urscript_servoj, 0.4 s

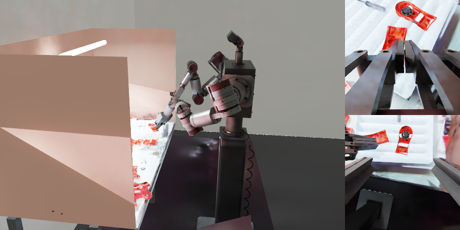R joints 137 -87 -84 -122 2 138 2, 399 -273 151, 50 8 -86, 18 -98 1, 82. L joints 25 114 -11 -39 -33 43 -39, 459 -170 54, 42 -56 -71, -80 -60 0, 1. Camera 79 1766 863, 13 -93 -34, -99 -14 0
servoj([2.3848, -1.5236, -1.4666, -2.1310, 0.0383, 2.4035, 0.0361]) # right
rq_move(2) # right
servoj([0.4436, 1.9964, -0.1973, -0.6807, -0.5775, 0.7451, -0.6796]) # left
rq_move(251) # left

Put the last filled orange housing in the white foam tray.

rq_move(0) # right
servoj([0.4257, 1.9872, -0.1384, -0.6795, -0.6306, 0.7234, -0.7052]) # left
rq_move(217) # left
